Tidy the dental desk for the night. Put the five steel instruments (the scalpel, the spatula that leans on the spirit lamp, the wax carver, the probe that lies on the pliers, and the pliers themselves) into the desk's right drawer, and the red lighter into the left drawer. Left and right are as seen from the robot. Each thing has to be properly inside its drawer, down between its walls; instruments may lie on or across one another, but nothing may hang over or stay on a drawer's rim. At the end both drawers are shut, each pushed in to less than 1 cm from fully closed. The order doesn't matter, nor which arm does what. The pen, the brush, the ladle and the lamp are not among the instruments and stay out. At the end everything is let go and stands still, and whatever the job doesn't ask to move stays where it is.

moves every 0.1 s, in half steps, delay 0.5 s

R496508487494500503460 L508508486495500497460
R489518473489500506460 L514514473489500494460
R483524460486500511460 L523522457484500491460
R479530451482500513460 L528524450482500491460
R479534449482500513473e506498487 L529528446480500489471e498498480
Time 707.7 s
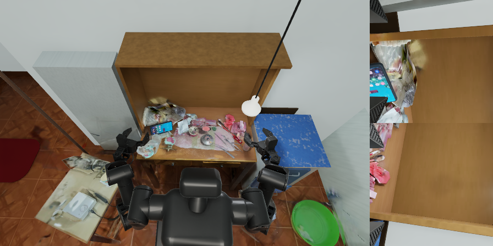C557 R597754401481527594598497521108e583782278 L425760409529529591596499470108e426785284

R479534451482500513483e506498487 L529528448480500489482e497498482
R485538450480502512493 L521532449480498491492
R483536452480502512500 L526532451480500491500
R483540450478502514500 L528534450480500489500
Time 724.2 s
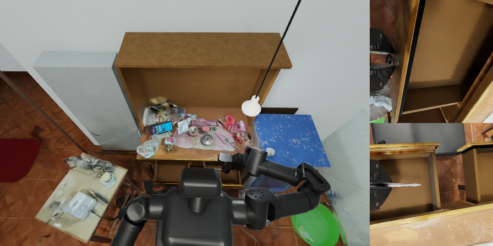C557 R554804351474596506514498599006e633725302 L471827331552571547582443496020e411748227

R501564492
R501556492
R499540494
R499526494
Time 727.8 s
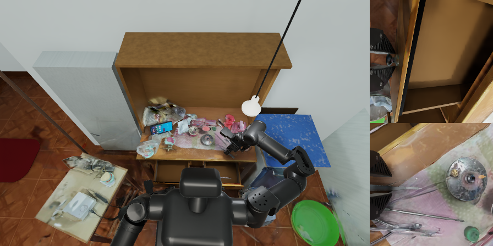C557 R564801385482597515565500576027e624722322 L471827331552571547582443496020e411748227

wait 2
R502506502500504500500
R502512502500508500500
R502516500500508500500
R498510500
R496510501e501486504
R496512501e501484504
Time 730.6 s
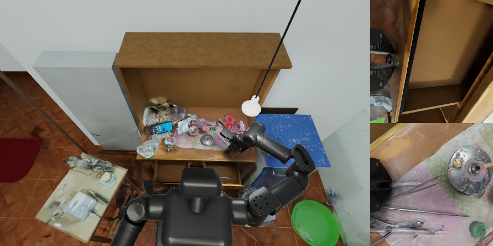C557 R564806387483597517569499573010e625719322 L471827331552571547582443496020e411748227

R500482498
R500454500
R497426507
R496444513
R496474513
R499492504
R499494504
R499494504
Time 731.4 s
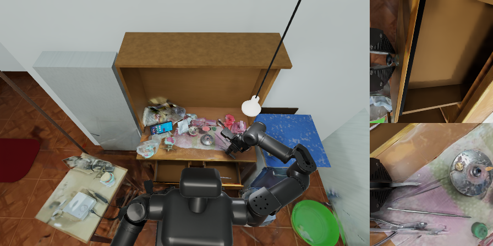C557 R565800385483597515569500573010e625717322 L471827331552571547582443496020e411748227

R497494505
R497494505
R498496502
hold
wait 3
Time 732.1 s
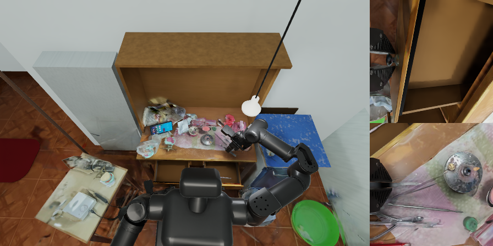C557 R565797386483597517569499573010e625715322 L471827331552571547582443496020e411748227

R495496481500492500491
R487494462500484500491
R484494444500480500491
R483496436500476500491
R482500432500474498491
R482504430498476498491
R481510428498476500491
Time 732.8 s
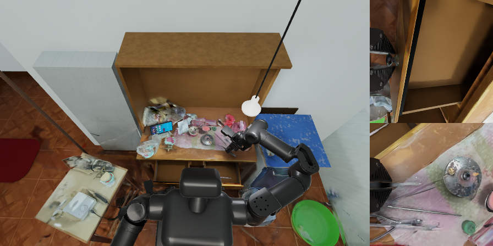C557 R563796382482597516565500576010e626715320 L471827331552571547582443496020e411748227

R483514428500474500491
R483526430498470498491
R483538436498468498491
R487556449498468500491
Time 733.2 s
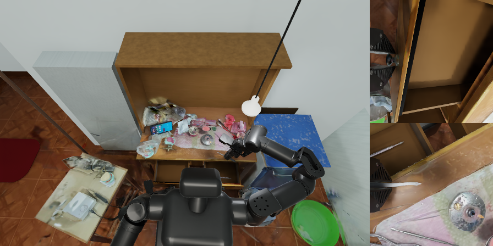C557 R559795370479597513550499586010e629714316 L471827331552571547582443496020e411748227

R493568459496468501491
R498574468494474499491
R500576478496478499491
R503578485496488499491
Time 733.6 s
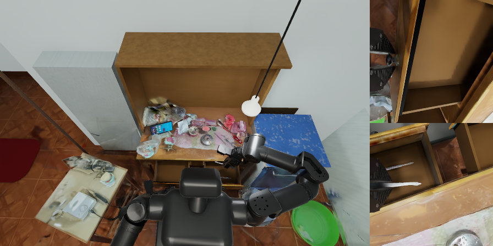C557 R555799358477597509531498595010e631715311 L471827331552571547582443496020e411748227

R503580483496496499491
R502570489
R502560489
R501542494
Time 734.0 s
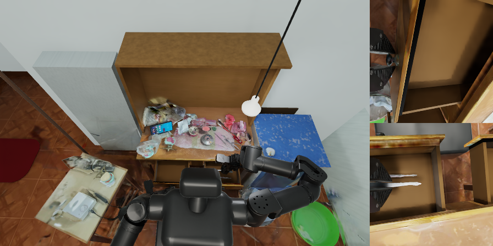C557 R554812354476597505511498599010e632719309 L471827331552571547582443496020e411748227

R501528494
R499512496498500500514
R501506496498500500511
R501486496498500500508
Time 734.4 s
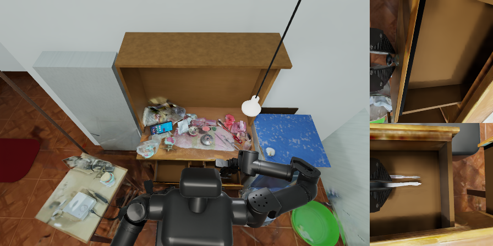C557 R554825353476597503509499600010e631723310 L471827331552571547582443496020e411748227

R504468497
R500428502502512500500
R501398504502522502500
R498388521505528503500
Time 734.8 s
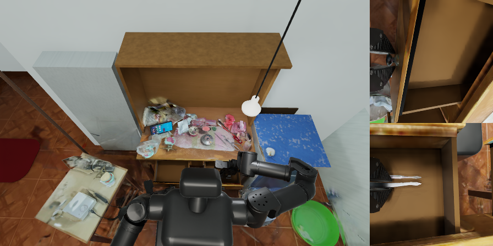C557 R554828352476597503509500600018e631723310 L471827331552571547582443496020e411748227

R502392534506532501500
R503420552506530501500
R502448567505526503500e488502524
R504476568502524502500e485510529
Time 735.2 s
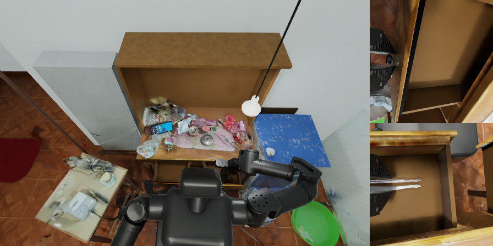C557 R554815351475597503517502599019e632720309 L471827331552571547582443496020e411748227

R502492569500522502500
R504500566500520502500
R504498570500518502500
R504500568500518502500
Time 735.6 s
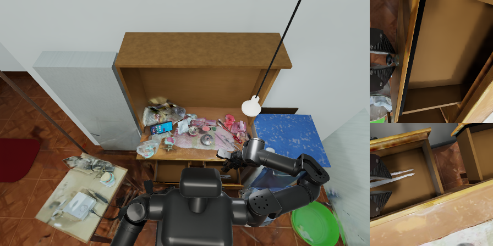C557 R555799359476596511538499592019e631716311 L471827331552571547582443496020e411748227

R504500568500520500500
R504502568500520500500
R502500569500518502500
R502500569500518502500
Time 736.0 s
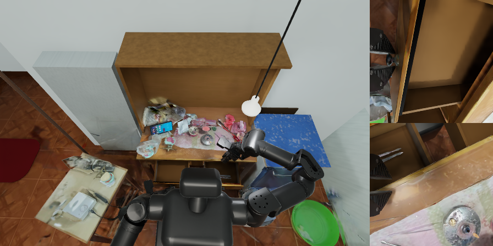C557 R556798373476596515551499586019e628718317 L471827331552571547582443496020e411748227

R502500569500520502500
R501500563500518502500e475492531
R501500553500514502500e478488526
R505502542500512500500
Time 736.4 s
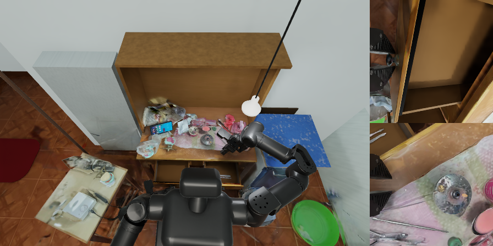C557 R557798387478596518563499578019e623719324 L471827331552571547582443496020e411748227

R502504524500506500500
R501504518500504500500
R502504520500506500500
R502502520500506500500
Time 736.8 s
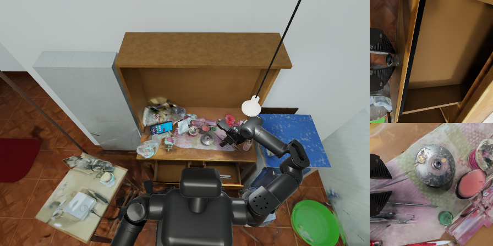C557 R557797400479595522572500570019e619719329 L471827331552571547582443496020e411748227

R499502516500506500500e490488512
R500502514e492486512
R504502513500504498500
R502502514
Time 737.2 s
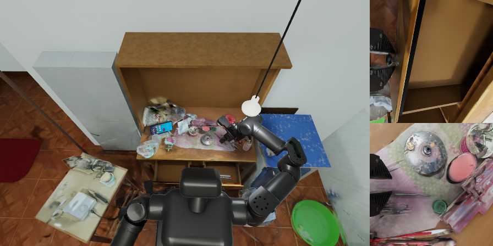C557 R558798405480595523575500566019e617718332 L471827331552571547582443496020e411748227

R500504512498504500500
R501504506
hold
hold
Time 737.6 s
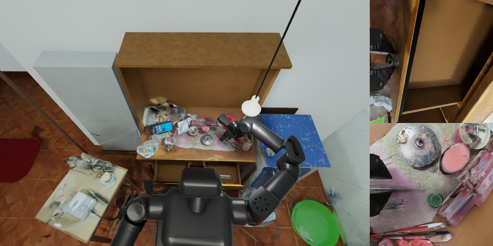C557 R558797408480595524577500564019e615717333 L471827331552571547582443496020e411748227

hold
R496522501
R494540503500502498500
R495542497
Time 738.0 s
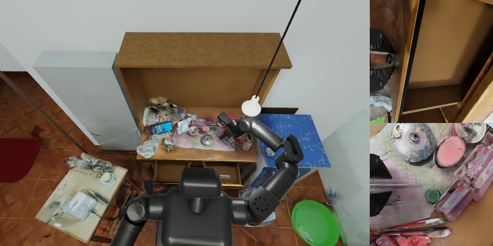C557 R558797410480595524578500562019e614717335 L471827331552571547582443496020e411748227

R499534496
R500522498
R499518496
R500510498500500500480
R500506498500500500480
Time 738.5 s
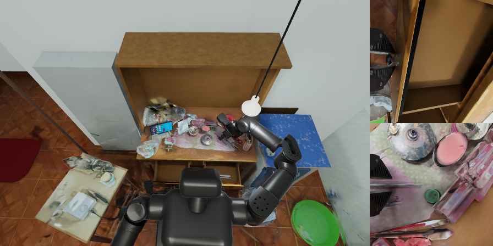C557 R557803410482595524579500562019e613718335 L471827331552571547582443496020e411748227

R500504498500500500488
hold
hold
hold
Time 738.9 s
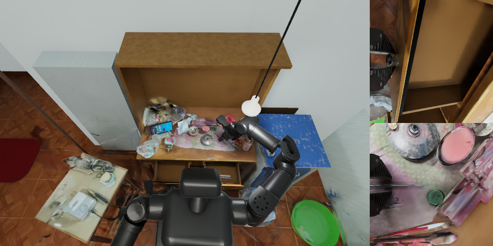C557 R557806410482595524579499561013e613720335 L471827331552571547582443496020e411748227

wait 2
R500492498
R500482498
R500454500
R501426508
R500444512
R500476510
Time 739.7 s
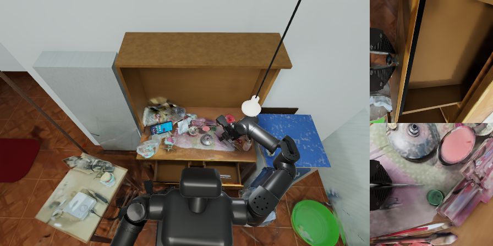C557 R557806410482595525579499561005e613719335 L471827331552571547582443496020e411748227

R502496502
R502496502
R502496502
R502496502
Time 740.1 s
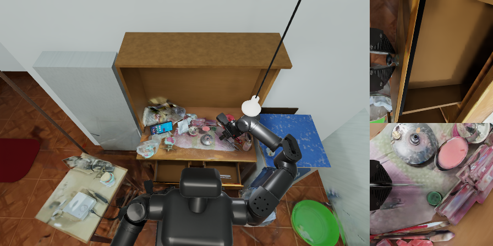C557 R557797410482595524579500562005e613717335 L471827331552571547582443496020e411748227

R500496502
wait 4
R509496482500494500495
R518492464500486500495
R525490449500482500495
R524492439500480500495
R514498430500478500495
R504500428500478498495
R491504428500478498496
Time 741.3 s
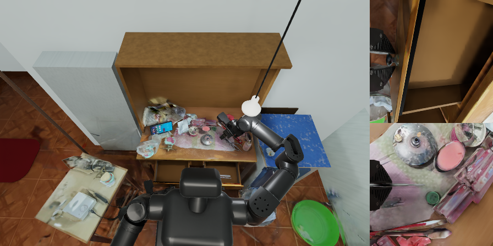C557 R558795407480595523576500565005e616715332 L471827331552571547582443496020e411748227

R485506429500478500495
R483508428498478500495
R483510428498478500495
R483510428500478500495
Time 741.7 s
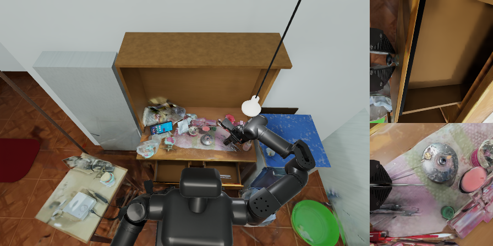C557 R561794394477595520565499576005e624714324 L471827331552571547582443496020e411748227

R485512426500478500495
R483514426498478500496
R483514426498478500496
R484526432498474500495
